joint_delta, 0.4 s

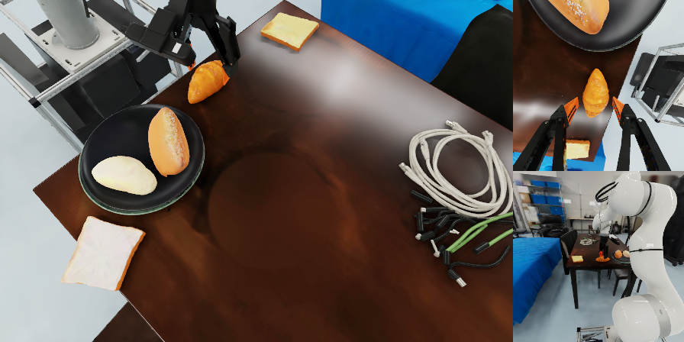R joints 5 -31 -82 -1 -50 82, 623 58 33, 1 -1 -100, -97 -26 0, 91. Camera 1087 -282 633, -31 33 -89, 74 68 0

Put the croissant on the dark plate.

R502494510494513506482
